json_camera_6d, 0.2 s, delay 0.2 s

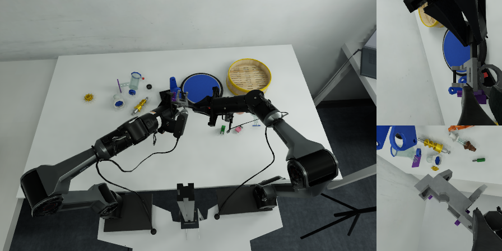R 33 -65 809, -83 4 56, -14 95 -28, 16. L -43 -63 761, 44 -35 83, -25 84 49, 20. Camera 924, -1 -46 -89
{"right": {"position": [0.033, -0.065, 0.809], "rotation": [0.539, 0.309, 0.783, -0.144, 0.950, -0.276], "gripper": 0.016}, "left": {"position": [-0.043, -0.063, 0.761], "rotation": [0.863, 0.420, -0.280, -0.248, 0.836, 0.489], "gripper": 0.020}}

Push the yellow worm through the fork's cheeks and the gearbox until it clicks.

{"right": {"position": [0.031, -0.073, 0.812], "rotation": [0.543, 0.281, 0.791, -0.129, 0.959, -0.251], "gripper": 0.000}, "left": {"position": [-0.051, -0.067, 0.765], "rotation": [0.876, 0.391, -0.283, -0.233, 0.855, 0.463], "gripper": 0.020}}
